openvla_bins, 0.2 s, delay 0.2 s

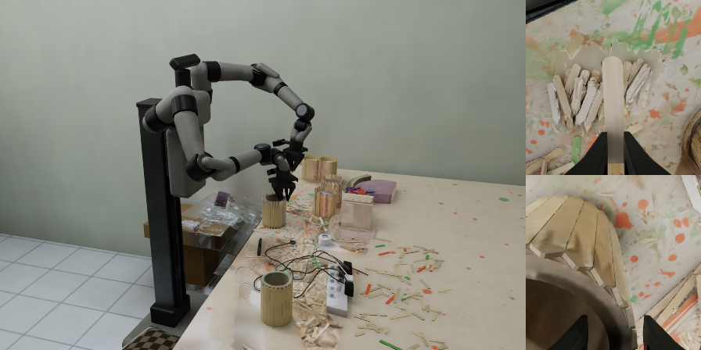R 84 97 1927, 4 93 38, 90 -19 39, 30. L 128 -28 2065, -11 90 43, 62 -28 74, 9. Camera 857, 0 -94 -34

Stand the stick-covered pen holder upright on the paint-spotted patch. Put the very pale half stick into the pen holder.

129 118 123 128 128 127 86 128 128 128 128 128 128 7
